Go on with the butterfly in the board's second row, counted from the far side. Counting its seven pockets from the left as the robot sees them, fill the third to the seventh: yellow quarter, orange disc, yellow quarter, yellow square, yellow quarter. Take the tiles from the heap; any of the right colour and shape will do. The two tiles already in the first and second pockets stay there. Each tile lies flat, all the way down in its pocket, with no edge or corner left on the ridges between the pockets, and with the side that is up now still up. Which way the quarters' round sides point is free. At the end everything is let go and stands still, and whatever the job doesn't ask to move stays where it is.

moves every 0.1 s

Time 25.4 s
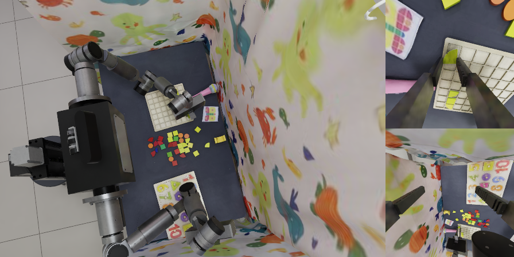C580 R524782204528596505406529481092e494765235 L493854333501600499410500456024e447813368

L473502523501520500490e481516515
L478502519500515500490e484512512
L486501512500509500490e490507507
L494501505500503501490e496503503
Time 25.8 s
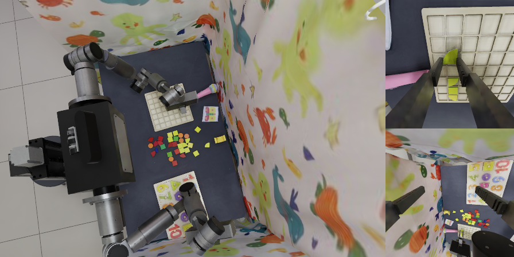C580 R524782204528596505406529481092e494765235 L485854340501600500404500474024e441818373

hold
hold
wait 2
L498500501
L497501501
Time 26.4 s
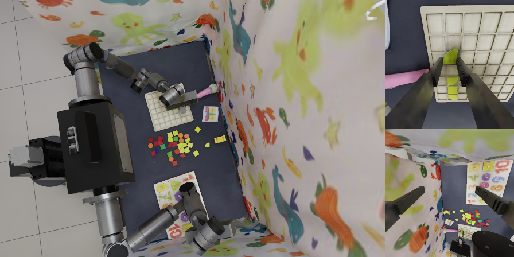C580 R524782204528596505406529481092e494765235 L485854340500600500404500474024e441818373

L497501502
L497501502
L497501501500500499490
L498501501
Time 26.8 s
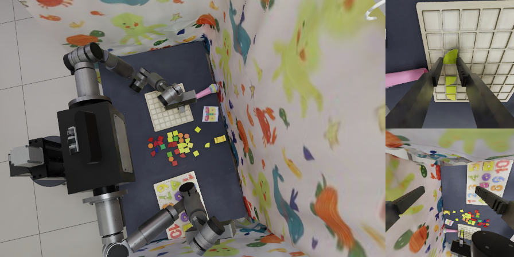C580 R524782204528596505406529481092e494765235 L484854341501600499403500474024e440819374

L498501501
L498501502
L498501502
hold
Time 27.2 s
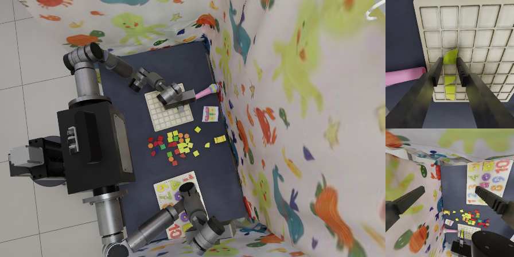C580 R524782204528596505406529481092e494765235 L483855341501600499403501474024e439819374

L500501500
L501502499
L501502499
L501502499
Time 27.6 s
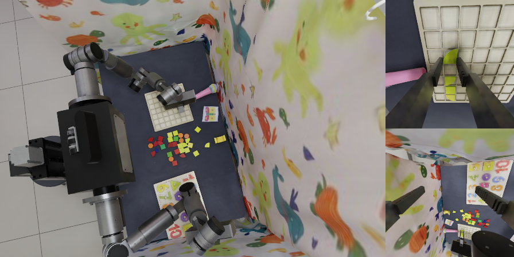C580 R524782204528596505406529481092e494765235 L483855341501600499404501474024e439819374

L501502499
L502502500
L501502500
hold
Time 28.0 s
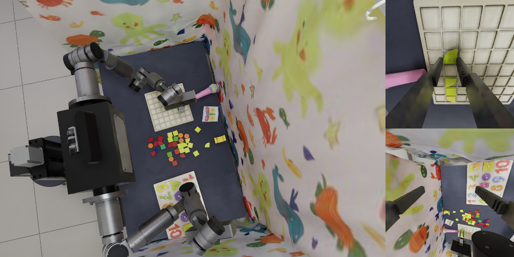C580 R524782204528596505406529481092e494765235 L484856341501600499404501474024e439819374

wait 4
L499501501
L499501502
L498501502
hold
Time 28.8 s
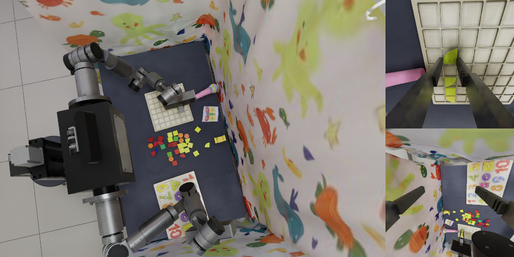C580 R524782204528596505406529481092e494765235 L483856342501600500404501474024e439819375

L499502501
L499502500
hold
hold
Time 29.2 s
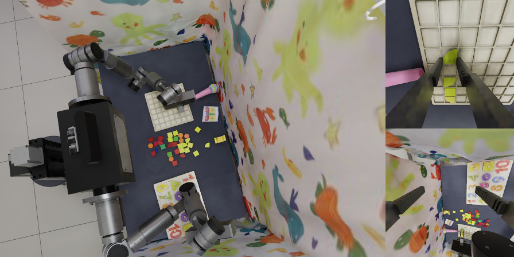C580 R524782204528596505406529481092e494765235 L483857342501600500404501474024e438820375

hold
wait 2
L500500500501500500514
L500500500501500500509
L500499500500500500505
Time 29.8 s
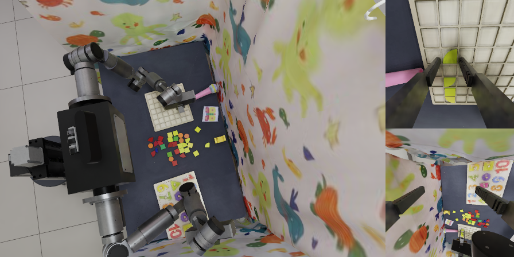C580 R524782204528596505406529481092e494765235 L483857342501600500403501474033e438820375

L500498501
L500492500
L500487500
L501490500
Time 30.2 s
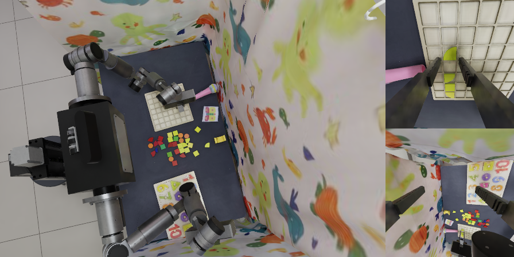C580 R524782204528596505406529481092e494765235 L483854342501600501404501474033e439819374

L500497500
hold
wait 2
L504500496500498500500e503498497
L512501487500492500500e508495491
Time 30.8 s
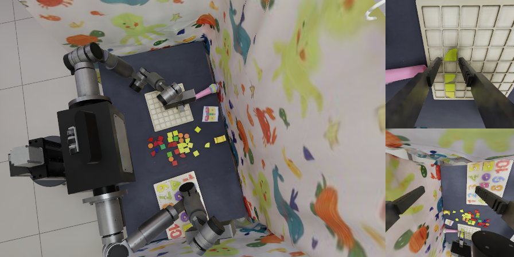C580 R524782204528596505406529481092e494765235 L483854342501600500404501472033e440818374

L522502475499485500500e515490482
L529501465499480500500e520485475
L532501459499477501500e522480470
L533500458500476500500e522477468
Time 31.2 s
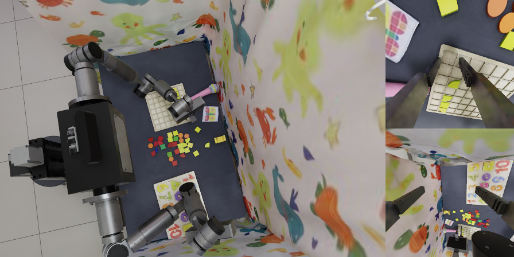C580 R524782204528596505406529481092e494765235 L496855326499600499419499442033e448812363

L530498460500477500500e520476469
L524498464500480500500e516478473
L517498472501485499500e512482479
L510498484501491499500e507489487
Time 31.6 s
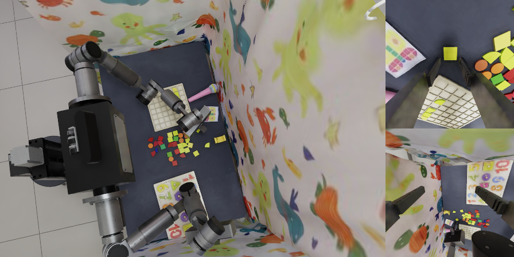C580 R524782204528596505406529481092e494765235 L505855313500600500437500422033e454804353

L504499494500497500500e503495495
hold
hold
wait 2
L500502500
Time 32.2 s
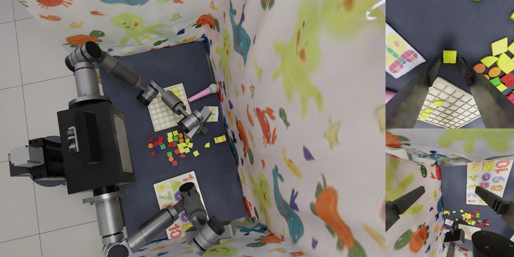C580 R524782204528596505406529481092e494765235 L505855312500600500439500421033e455803352

L500503500
L500503500
L500503500
L500503500500501500500
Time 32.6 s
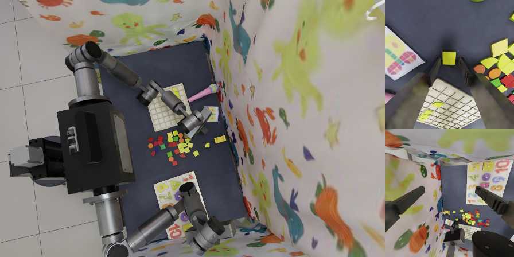C580 R524782204528596505406529481092e494765235 L506855312500600500438500421033e455803352

L500503500
hold
L500502500
L500502500501501500500
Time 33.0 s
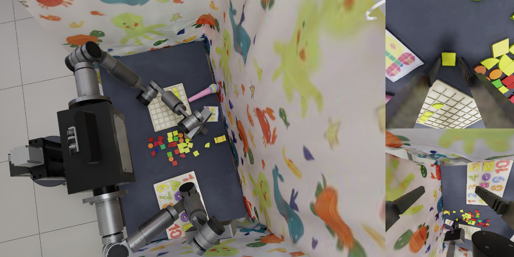C580 R524782204528596505406529481092e494765235 L505856312500600500438500422033e455803352

L499502500
L500503501
L500503501
L500502500500501499500
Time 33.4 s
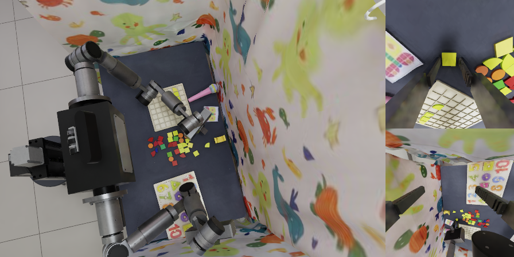C580 R524782204528596505406529481092e494765235 L505857312500600501437501422033e454803352

L500502500
L500503500
L500502500
hold
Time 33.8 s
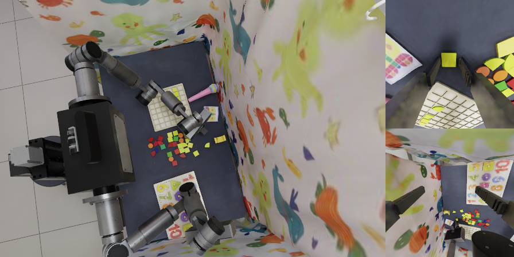C580 R524782204528596505406529481092e494765235 L505858312501600500436501423033e454804352

hold
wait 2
L500500500500500500467
L500500500500500500468
L500500500500500500477
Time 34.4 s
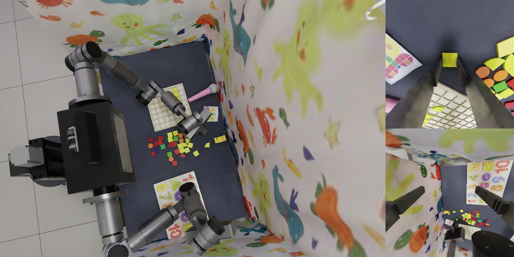C580 R524782204528596505406529481092e494765235 L505858312501600501436501423024e454804352

L500500500500500500477
L500500500500500500477
L500495500
L500490500
L500488500
L500488500
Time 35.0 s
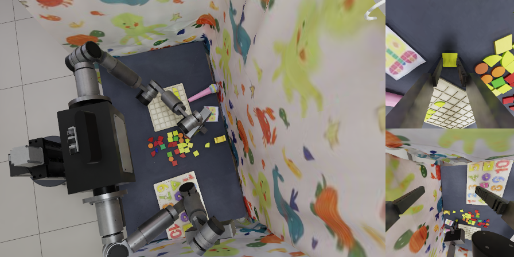C580 R524782204528596505406529481092e494765235 L505855313501600501436501423024e455803352

L500493499
L500498499
hold
hold
L499500502500502500490e499501502
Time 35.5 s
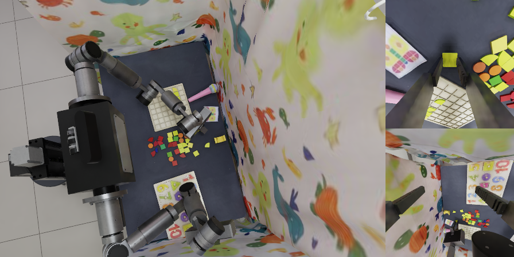C580 R524782204528596505406529481092e494765235 L505854312501600501436501423024e455803352

L494500508500508500490e496507505
L487501514499514501490e491513509
L481503521500518501490e486518513
L478503525500521500490e483521515
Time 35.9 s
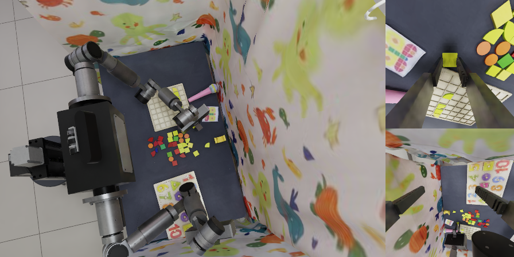C580 R524782204528596505406529481092e494765235 L499853318501600500420501440024e451808356

L475503528500522500490e481522516
L474502528500521501490e480520515
L476502525500519501490e482517513
L480502520500515500490e485514510
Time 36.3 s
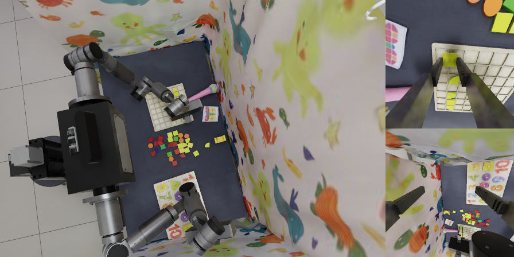C580 R524782204528596505406529481092e494765235 L490854329500600500405500467024e444815361

L487501513500508500490e490508507
L495501505e496503503
hold
hold
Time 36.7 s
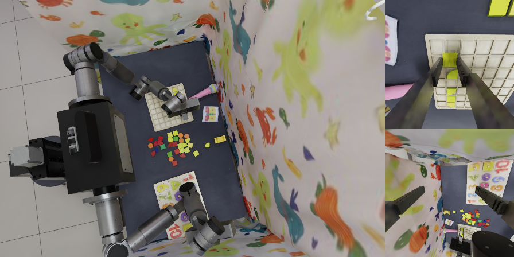C580 R524782204528596505406529481092e494765235 L487854332500600500404500472024e442817363

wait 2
L499500501
L497501502
L497501502
L497501502501501500490
L498501502
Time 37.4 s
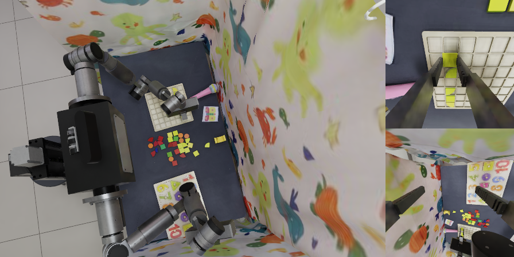C580 R524782204528596505406529481092e494765235 L486855332500600500404500472024e441818363

L498501502
L498500502
L498500501
L498501501
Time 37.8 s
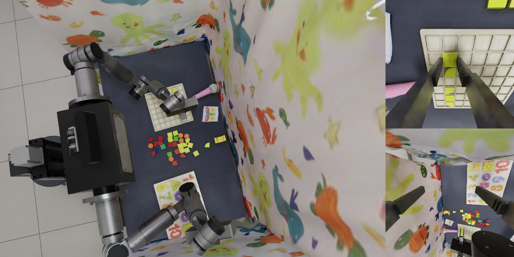C580 R524782204528596505406529481092e494765235 L486855333500600500404500472024e441818364

L498501501
L500501501
L501501500
L501502499
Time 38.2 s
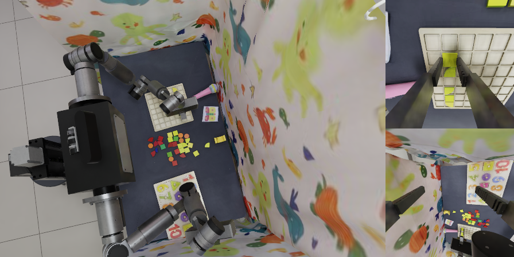C580 R524782204528596505406529481092e494765235 L485855333500600500404500472024e440819364

L501502499
L501502500
L501502500
hold
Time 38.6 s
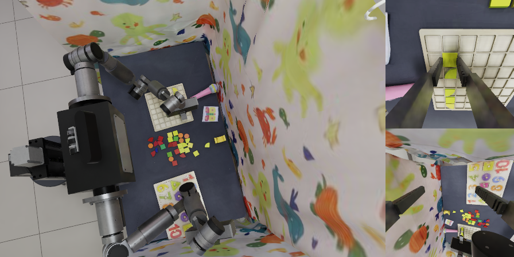C580 R524782204528596505406529481092e494765235 L486856333500600500404500472024e440819364

hold
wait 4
L499501501
L499502501
L499502501
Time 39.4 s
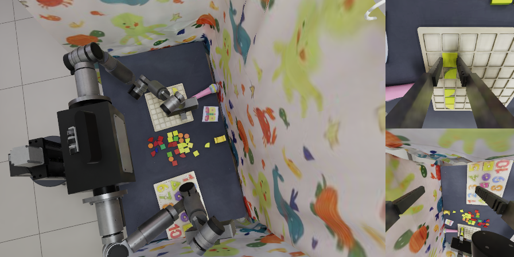C580 R524782204528596505406529481092e494765235 L486857333500600500404500472024e440819364

hold
L499501501
L499502501
hold
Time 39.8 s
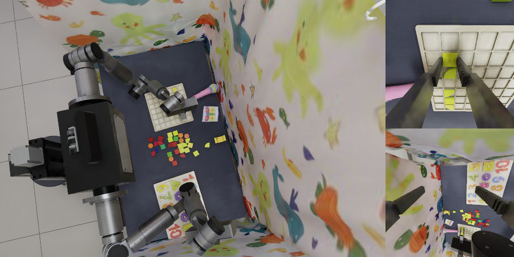C580 R524782204528596505406529481092e494765235 L485857334500600500404500472024e439819365

hold
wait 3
L500500500500500499514
L500500500500500499509
L499499500500500500505
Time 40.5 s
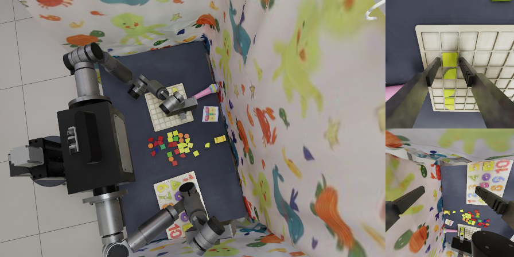C580 R524782204528596505406529481092e494765235 L485857334501600500404501472033e439819365

L500497500
L500492500
L500487499
L500489499
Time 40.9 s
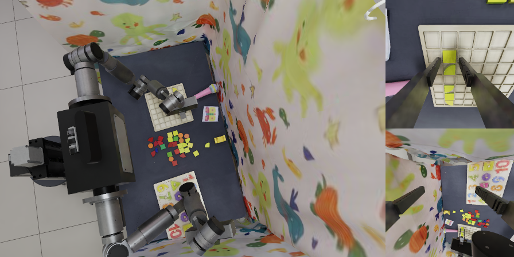C580 R524782204528596505406529481092e494765235 L485854334500600501404501472033e440819364

L500495500
hold
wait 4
L502500498e501499499
L506501492499502500500e504497497
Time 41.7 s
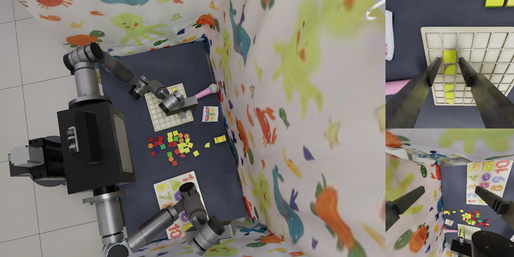C580 R524782204528596505406529481092e494765235 L486853333501600500404501473033e441818363

L512501485499504500500e509493494
L517501479499505500500e513489491
L522501473499506500500e517485488
L524501468498507501500e519481486
